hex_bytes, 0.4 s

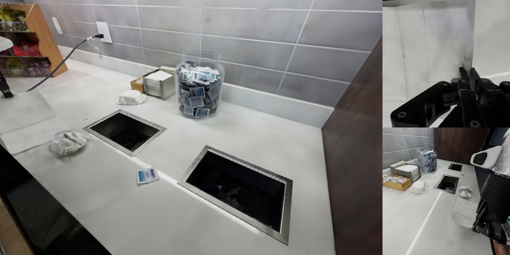R -699 276 553, -15 99 7, -78 -16 60, 9. Camera 400, 2 61 79, 100 -3 0

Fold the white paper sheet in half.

7F85D76FE5B3801801FFF
